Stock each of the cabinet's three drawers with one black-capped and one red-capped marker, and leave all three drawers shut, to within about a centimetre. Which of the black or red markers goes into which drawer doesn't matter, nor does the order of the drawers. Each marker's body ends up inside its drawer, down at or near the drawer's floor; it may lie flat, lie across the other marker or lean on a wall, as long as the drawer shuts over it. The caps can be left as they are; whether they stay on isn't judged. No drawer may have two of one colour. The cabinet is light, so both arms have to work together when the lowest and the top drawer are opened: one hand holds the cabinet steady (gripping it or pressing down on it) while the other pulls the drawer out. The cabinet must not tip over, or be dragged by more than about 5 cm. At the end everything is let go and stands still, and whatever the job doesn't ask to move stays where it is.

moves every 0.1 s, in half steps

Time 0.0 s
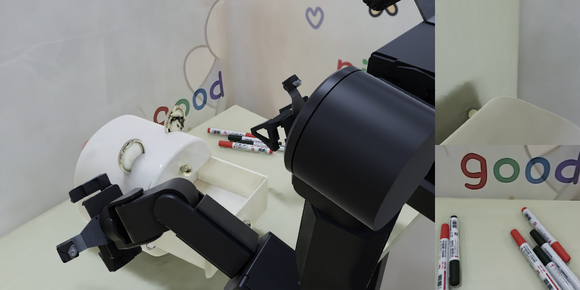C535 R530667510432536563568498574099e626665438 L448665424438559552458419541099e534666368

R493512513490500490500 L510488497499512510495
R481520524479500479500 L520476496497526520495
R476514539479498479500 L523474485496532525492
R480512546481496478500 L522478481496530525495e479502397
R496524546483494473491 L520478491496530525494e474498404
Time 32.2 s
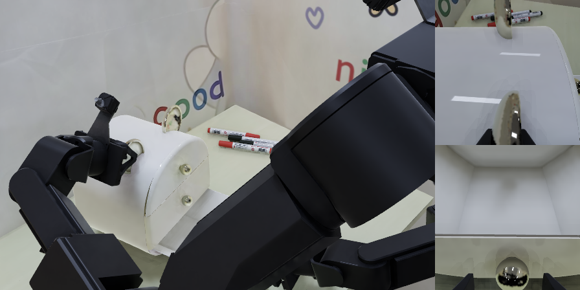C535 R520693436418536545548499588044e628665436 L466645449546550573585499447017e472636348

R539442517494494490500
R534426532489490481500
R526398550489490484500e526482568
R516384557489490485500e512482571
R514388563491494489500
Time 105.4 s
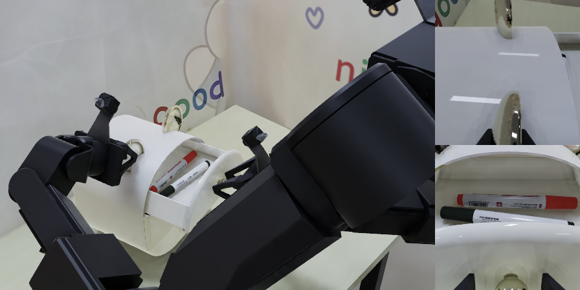C535 R504657444418535546549501587042e609666442 L466645448546550573585500447017e472636348

R435500539
R443496537
R446496535
R447498532
R447496532
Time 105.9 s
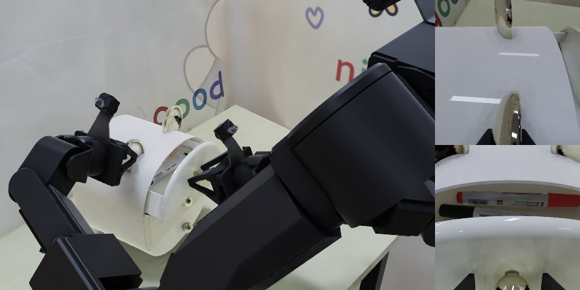C535 R492657450418535546549500587042e600665446 L466645448546550573585500447017e472636348

R455494530
R466496521
R470496519
R474496515
R477496513
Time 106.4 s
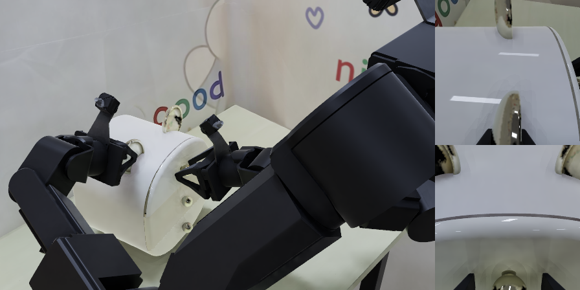C535 R487657453419535546550500587042e595664448 L466645448546550573585500447017e472636348

R483496510e479494512 L500500500500500500514
R486496508e484494511 L500500500500500500514
R487496505 L500500500500500500511
R491496505
R491496505
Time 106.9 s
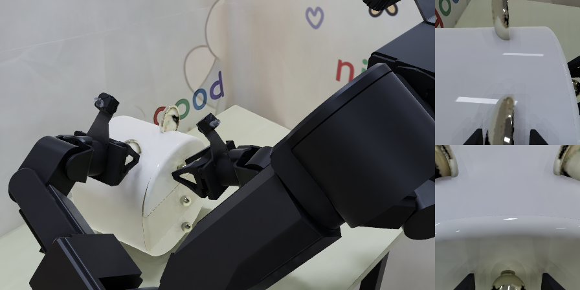C535 R486657454419535546550501587043e594664449 L466645448546550574585499448030e472636348

R492498507
R494498506
R517496490 L500500500500500500520
R536494478 L500500500500500500520
R557492463495498496500 L495486491500500500511
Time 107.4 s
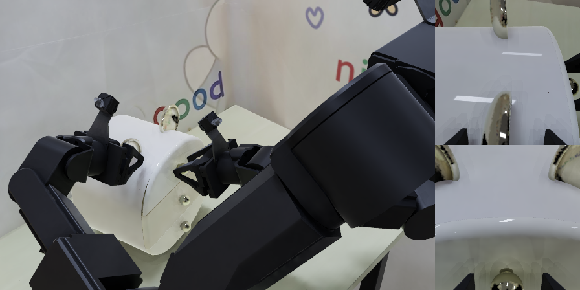C535 R488656453420535548551499586043e594664449 L466645448546550574585499448049e471636347

R571496451491496489500 L490474483
R556494469494498494500 L487478480
R542490477493498495500 L483470477
R538492479492500490500 L486462478
R538490479493498492500 L483464477501502506500
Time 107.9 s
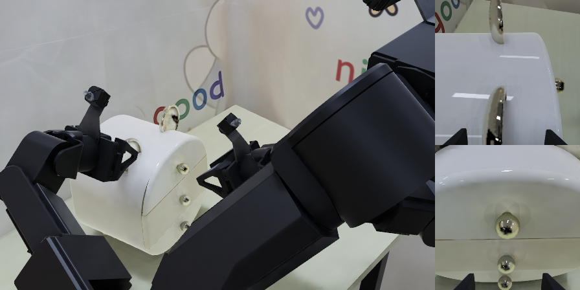C535 R498655447423545546551499586043e599665446 L463639444547549574585499447049e469632343

R529496479494498494500 L483472482
R519496489 L489478485
R513500490 L493480488
R511500491 L491480489
R511500491 L492480490
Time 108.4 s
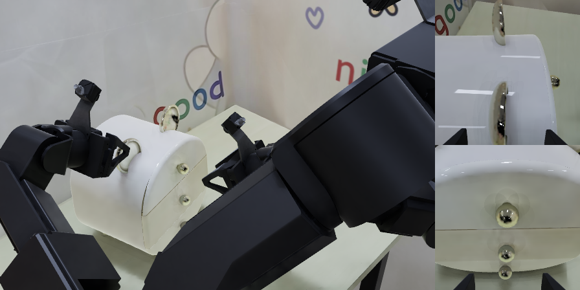C535 R500654446424547546551500586043e600665445 L461634441547549574585499447049e467628340

R510500492 L491482489
R510500492 L493484488
R509502495e506498510 L491484489
R506502499e502498512 L494488494
L496492497
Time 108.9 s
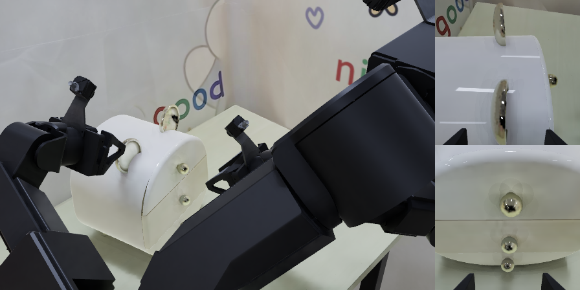C535 R502655444424548544550500587043e601665446 L460632439546549574585500447049e466626339

R497496504 L499494498
R497496504 L499494498
R499496503 L499494498
R497496504 L499494498
L499494498
L499496498
hold
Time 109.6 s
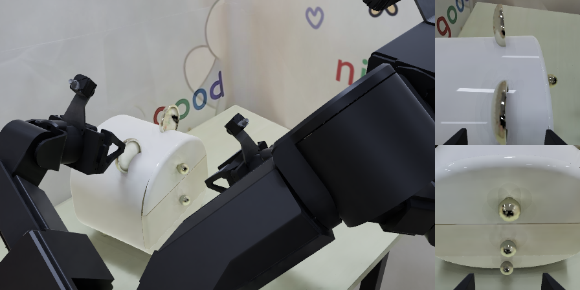C535 R502654445424547545550500586043e601665446 L460632439546550574585500447049e465626338

hold
hold
hold
hold
hold
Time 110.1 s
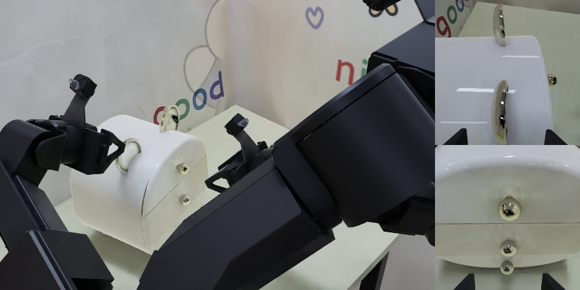C535 R502654445424547544550500586043e601665446 L460632439546550574585500447049e465626338

hold
hold
hold
hold
hold
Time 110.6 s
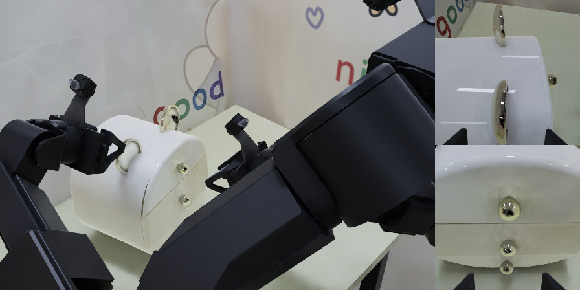C535 R502654445424547544550500586043e601665446 L460632439546550574585500447049e465626338

done
